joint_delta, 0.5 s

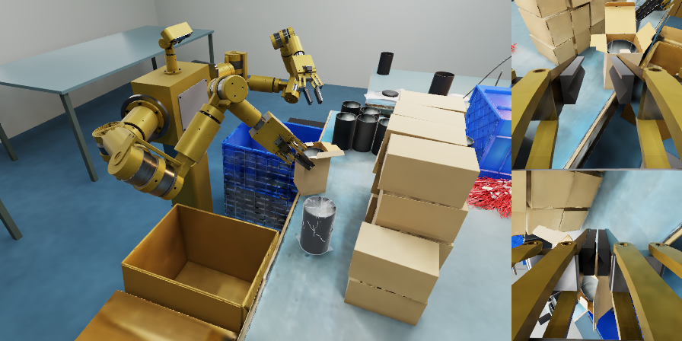R joints 10 42 32 -96 78 90 118, 570 -238 196, 60 39 -70, -59 -38 -71, 2. L joints 0 73 -58 -102 -64 98 -26, 514 112 272, 48 -72 -50, -84 -55 0, 29. Camera 695 -1071 736, -28 78 -56, 94 34 0

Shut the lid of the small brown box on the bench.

R470520490526474472490502 L500500500500500500500501
